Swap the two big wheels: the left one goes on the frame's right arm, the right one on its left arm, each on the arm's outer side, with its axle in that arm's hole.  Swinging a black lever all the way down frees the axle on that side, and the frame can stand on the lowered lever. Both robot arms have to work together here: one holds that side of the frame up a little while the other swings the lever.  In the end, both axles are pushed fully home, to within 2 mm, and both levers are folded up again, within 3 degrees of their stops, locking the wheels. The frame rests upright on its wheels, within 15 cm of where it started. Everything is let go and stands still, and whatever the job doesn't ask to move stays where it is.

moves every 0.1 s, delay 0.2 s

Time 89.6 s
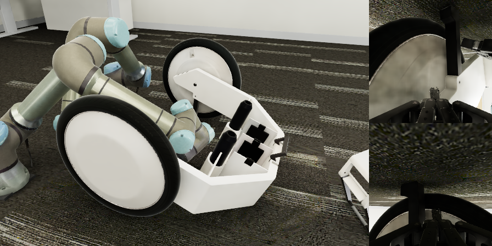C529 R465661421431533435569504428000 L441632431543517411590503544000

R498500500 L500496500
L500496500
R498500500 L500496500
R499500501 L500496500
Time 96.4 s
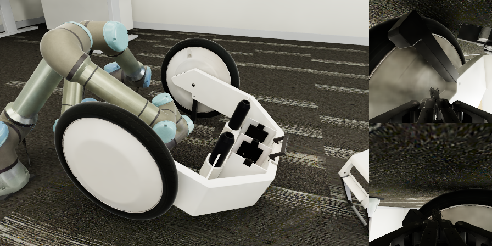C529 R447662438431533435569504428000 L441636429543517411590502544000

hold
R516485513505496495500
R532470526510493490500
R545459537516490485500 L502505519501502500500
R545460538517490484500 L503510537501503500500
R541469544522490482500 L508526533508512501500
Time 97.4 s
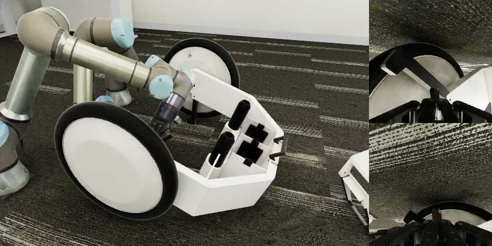C529 R469645460458572445582504442000 L444647438527528408596500528000

R525494550530494483500 L512546492517526502500
R525494549530494482500 L499529481510517501500
R525494549530494482500 L488513471504509501500
R524494548531494483500 L475493481497501500500
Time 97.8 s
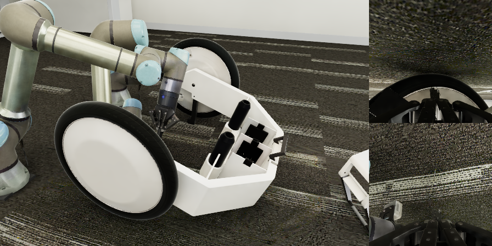C529 R478643478479594474587506451000 L448663436496547412600500496000

R524495548531493484500 L473485499495500500500
R523496547532492486500 L469473512493500501500
R523496546532492488500 L470464511491500501500
R523497544533491490500 L473456509491500501500
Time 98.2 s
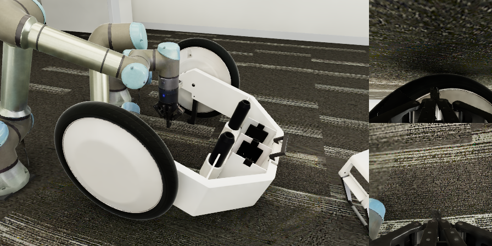C529 R487642497501599513592504460000 L440662431492546411600500492000

R522500544532490491500 L478454507491500500500
R521501543532489492500 L486459504493500501500
R520500542532488493500 L491467502494501501500
R520500541533488493500 L497481501497500500500
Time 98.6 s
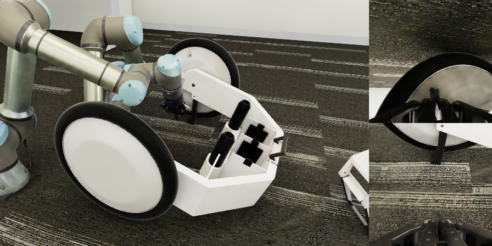C529 R495641514509585552596506474000 L431648434492536407600501492000

R521499541533488493500 L498489501
R521500541533489493500 L500496501
R521499541532489493500 L500497500
R513500525521493495500 L500497500
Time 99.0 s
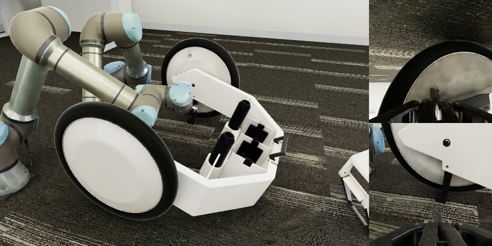C529 R502641529505556583600505491000 L429642435492533406600500492000

R505500511509497498500 L500497500
L500497500
hold
hold
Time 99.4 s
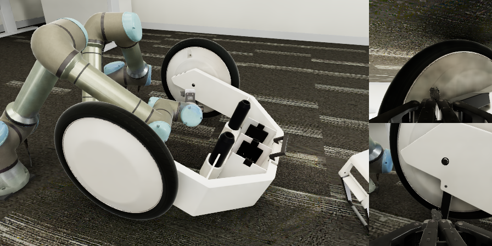C529 R507641538500535594600501500000 L429642435492533406600500492000

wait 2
L500495500499500501500
L499490500498500501500
L499489500
L499491500
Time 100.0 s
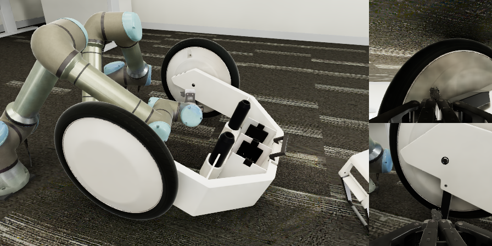C529 R507641538500535594600501500000 L429641435492532406600501491000

L499495500499500500500
L499496500
L500496499
L500497499
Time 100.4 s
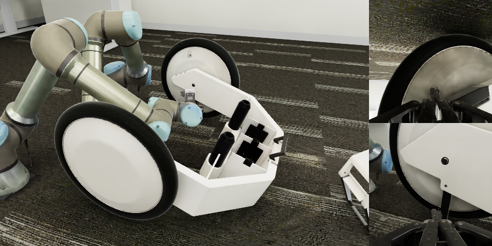C529 R507641537500535594600501500000 L429638435492531405600501491000

L500498499
L500499499
L500500499
L500501499
L500502500
L500502500
L500502500
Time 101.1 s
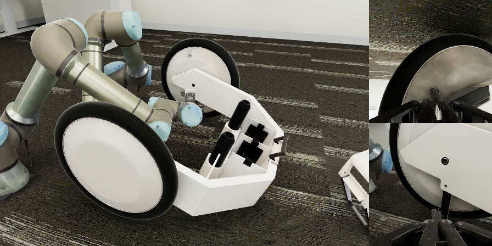C529 R507641537500535594600501500000 L429638435491531405600501491000

L500502499
L500502499
L500502499
L500502500
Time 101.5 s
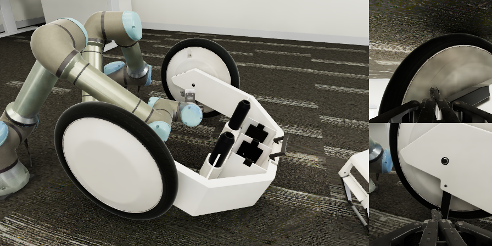C529 R507641537500535594600501500000 L429639435491530405600501491000

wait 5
R502503502 L507504517
R504506503 L514506533
R505509505 L513496542503488500500
R505510506 L506482537505475500500
R505510506 L501474536507465500500
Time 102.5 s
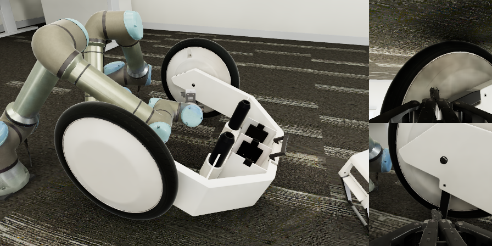C529 R508642538500535594600500500000 L432641442493531405600501493000

R505510506 L502475538507465501500
R505510506 L505475544507466503500
R505510506 L508475548507466504500
R505510506 L515475556507466507500
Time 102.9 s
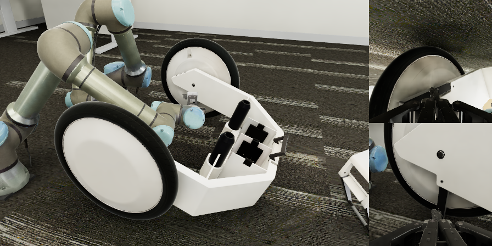C529 R509645539500535594600500500000 L433633455530539413595500533000

R504510506 L518475561508467508500
R505510506 L519477562507469510500
R503507504 L513484543505480506500
R503507505 L513484542504480507500
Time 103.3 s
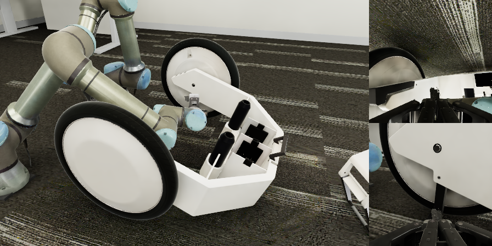C529 R511648541500535594600500500000 L438625475558551437573502569000

R501505503 L509490527503487504500
R503507505 L513484543504479506500
R503508505 L516486551505476506500
R505510506 L524482567505470506500
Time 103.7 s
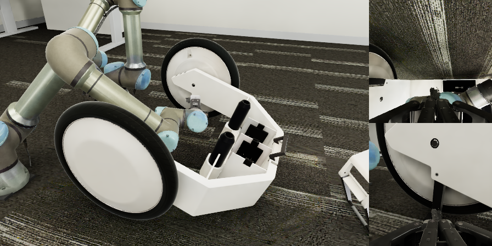C529 R512650542500535594600500500000 L443620490567559455554502584000

R505511506 L527488567505471503500
R505510506 L532498564504474497500
R504510506 L535503562503476493500
R504510506 L539512559502481488500
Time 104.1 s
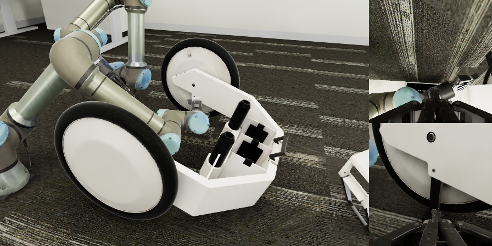C529 R514653543500535594600500500000 L451616512575564484523498597000

R505510506 L541517556502483484500
R505510506 L542522554502486481500
R505510506 L542523552501486480500
R504511506 L542524553501487479500
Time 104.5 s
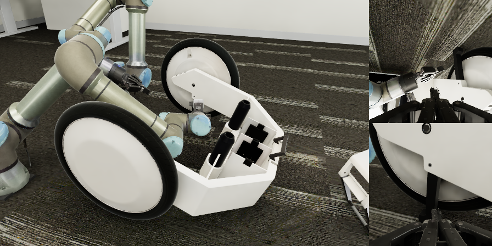C529 R516656545500535594600500500000 L465621533585552506497493600000

R504511506 L542525552502487479500
R504510506 L542525552502487479500
R505510506 L542525552502487480500
R503507505 L527515533501491487500
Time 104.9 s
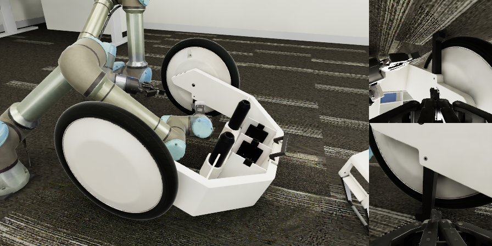C529 R518659547500535594600500500000 L480629552594527522479495598000

R501504503 L511506515501496495500
R499502502
R499502502
R499502502
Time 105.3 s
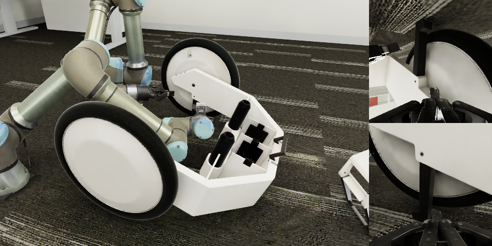C529 R519661548500535594600500500000 L489634562594513531469497595000

R499502501
hold
hold
hold
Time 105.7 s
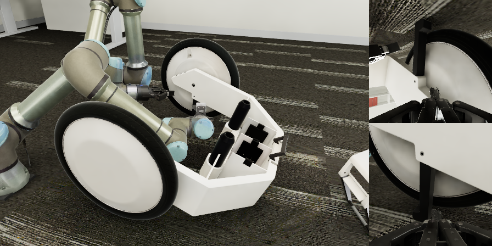C529 R519661548500535594600501500000 L489634562594514531469497595000

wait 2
R502500505 L506500503
R505500510 L511499505
R506499513 L513499507
R506499513 L513499507
R505499513 L513499508
R506500513 L514498507
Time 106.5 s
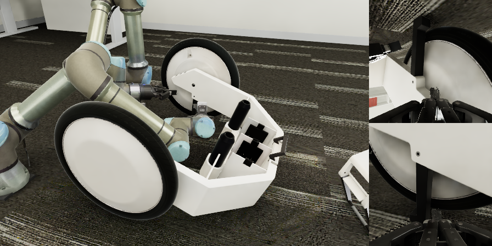C529 R520661551500535594600501500000 L492634564594514531469497595000

R506500512 L513498507
R506500513 L514499507
R506500512 L513499508
R503500508 L508498504
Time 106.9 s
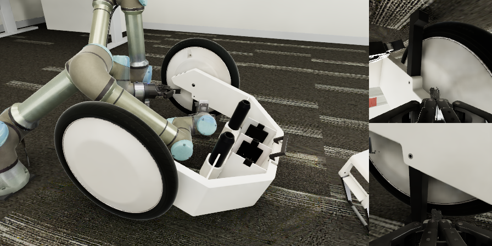C529 R522661556500535594600501500000 L497634567594514531469497595000

R500500503 L503496502
R498501501 L500496499
R498500501 L500496500
R499499501 L500497499
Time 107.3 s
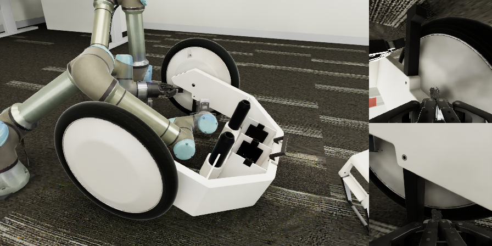C529 R523661558500535594600501500000 L500633569594514531469497595000

R498500501 L500497499
L501497498
R498500501 L501496498
L501496498
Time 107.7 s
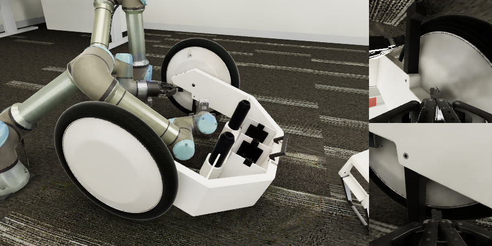C529 R522662559500535594600501500000 L500632569594514531469497595000

R498499501 L500495498
R499498501 L500496498
R498498501 L500495497
R500500500 L500500500
